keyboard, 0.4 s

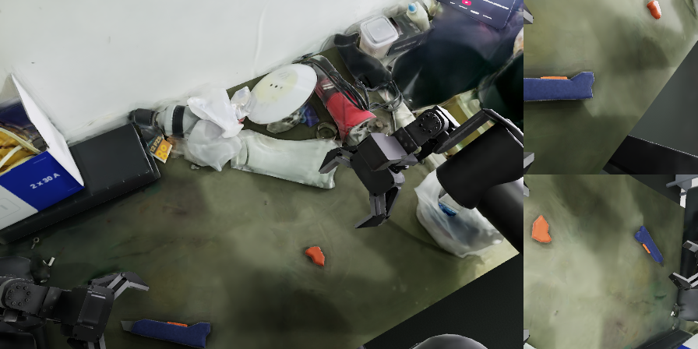R 128 657 260, -65 70 -31, -48 -5 88, 107. L -203 719 62, 70 70 -12, -17 0 -99, 107. Camera 784, 0 90 43, 100 0 0

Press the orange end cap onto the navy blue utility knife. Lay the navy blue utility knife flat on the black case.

R> a11 f47 s46 k1 q14 l2
